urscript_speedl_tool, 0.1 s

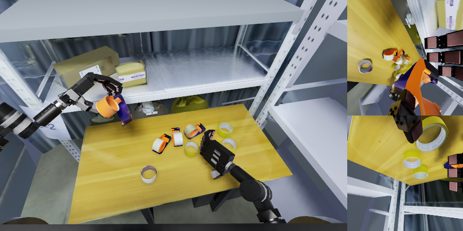R 273 811 442, -14 96 25, 6 -24 97, 99, tips -33 88 163, 22 192 213, 19 218 189, 18 237 157. L -282 512 536, 96 -18 -20, -25 -36 -90, 55, tips -40 -88 164, 2 -172 179, -29 -185 151, -33 -186 110. Base. Camera 932, 1 75 67, 100 -1 0

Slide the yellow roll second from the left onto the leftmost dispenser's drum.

speedl(in_tool([-0.031, 0.004, 0.049, 0.04, 0.05, -0.25]), a=5) # right
rq_move(41) # right
set_thumb([0.000, 0.000, 0.000]) # right
set_index([0.000, 0.000, 0.000]) # right
set_middle([0.000, 0.000, 0.000]) # right
set_ring([0.000, 0.000, 0.000]) # right
speedl(in_tool([0.000, 0.000, 0.000, 0.00, 0.00, 0.00]), a=5) # left
rq_move(144) # left
set_thumb([0.000, 0.000, 0.000]) # left
set_index([0.000, 0.000, 0.000]) # left
set_middle([0.000, 0.000, 0.000]) # left
set_ring([0.000, 0.000, 0.000]) # left
set_base([0.000, 0.000, 0.00])
